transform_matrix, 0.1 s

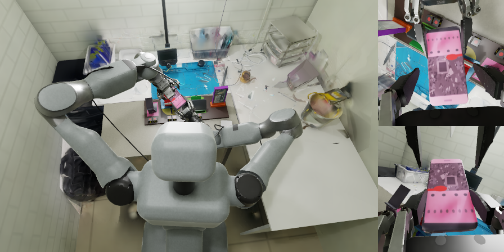R 517 70 201, 78 62 8, 55 -74 39, 66. L 521 90 238, 30 -26 -92, -54 75 -39, 80. Camera -187 -14 1140, 50 1 -87, 4 -100 1
right matrix: -0.297 0.546 0.783 0.517 0.259 -0.743 0.617 0.070 0.919 0.386 0.079 0.201; gripper: 0.066
left matrix: -0.788 -0.537 0.300 0.521 -0.610 0.748 -0.262 0.090 -0.084 -0.389 -0.917 0.238; gripper: 0.080

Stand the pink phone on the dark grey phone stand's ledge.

right matrix: -0.295 0.546 0.784 0.517 0.259 -0.744 0.616 0.070 0.920 0.385 0.078 0.201; gripper: 0.026
left matrix: -0.790 -0.536 0.296 0.524 -0.607 0.752 -0.259 0.088 -0.084 -0.384 -0.919 0.228; gripper: 0.081
